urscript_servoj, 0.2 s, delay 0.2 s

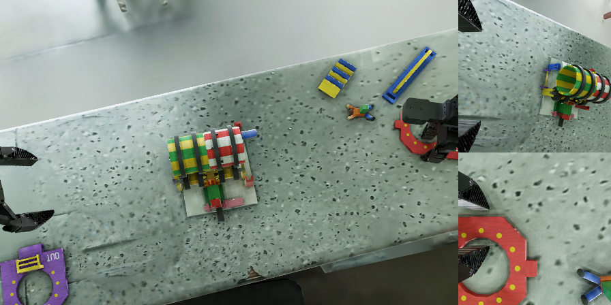R joints -51 -76 66 -82 -2 22 68, 405 -555 19, 0 0 -100, 94 -33 0, 47. L joints -120 90 -116 -119 43 33 -61, 401 301 211, 15 -56 -82, -97 -25 -1, 105. Camera 148 -13 1018, 31 -5 -95, -17 -99 0
servoj([-0.8834, -1.3290, 1.1516, -1.4290, -0.0399, 0.3868, 1.1804]) # right
rq_move(140) # right
servoj([-2.0926, 1.5709, -2.0280, -2.0703, 0.7509, 0.5765, -1.0634]) # left
rq_move(1) # left

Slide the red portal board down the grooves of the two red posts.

servoj([-0.8788, -1.3244, 1.1544, -1.4220, -0.0418, 0.3834, 1.1742]) # right
rq_move(154) # right
rq_move(0) # left
